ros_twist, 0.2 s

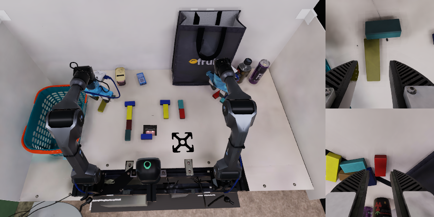R 436 -334 59, 13 -19 -97, 81 58 -1, 37. L 395 286 61, 11 -4 -99, -29 -96 1, 43. Camera -158 -3 931, 49 -3 -87, -3 -100 2

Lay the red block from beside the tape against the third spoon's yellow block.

right_twist: {linear: {x: -0.002, y: 0.007, z: 0.002}, angular: {x: 0.00, y: -0.01, z: 0.00}}
right_gripper: {position: 0.039}
left_twist: {linear: {x: 0.001, y: -0.003, z: 0.002}, angular: {x: 0.00, y: 0.00, z: 0.00}}
left_gripper: {position: 0.044}
